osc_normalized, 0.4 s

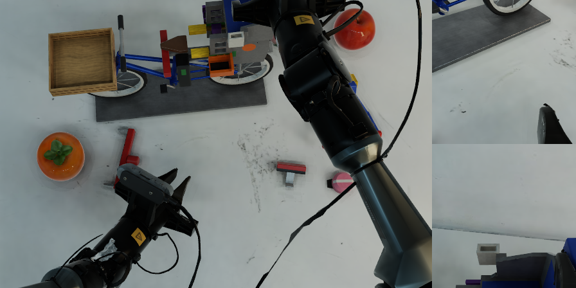R 564 -83 321, 90 12 -41, 13 -99 0, 14. L 342 60 78, 76 -45 -47, -48 -87 6, 19. Camera 96 -8 934, 34 1 -94, 2 -100 0

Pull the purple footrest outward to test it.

[0.004, 0.001, -0.133, 0.000, 0.000, 0.000, 1.00, 0.000, 0.000, 0.000, 0.000, 0.000, 0.000, 0.60]
